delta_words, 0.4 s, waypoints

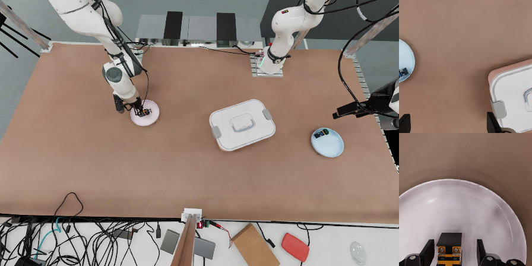R -365 900 457, 0 100 0, -33 0 94, 54. L 543 523 248, -5 100 8, -100 -4 -7, 89. Camera 933, 0 95 33, 100 0 0

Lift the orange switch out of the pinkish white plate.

R left 1 near 6 tipaway 0 open 1
